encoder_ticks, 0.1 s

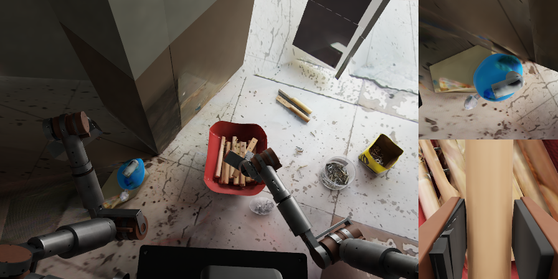R joints -71 104 74 -69 -18 72 62, 476 -68 137, 37 1 -93, -44 -88 -18, 22. L joints -114 -107 73 -118 24 120 -26, 451 452 334, 24 0 -97, 64 -75 15, 72. Camera 35 48 1477, 37 1 -93, 5 -100 1
1242,3236,2891,1268,1848,2868,2754,22,752,830,2879,705,2322,3418,1752,72

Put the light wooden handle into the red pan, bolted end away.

1287,3272,2910,1420,1809,2778,2818,0,752,830,2879,705,2322,3418,1752,72
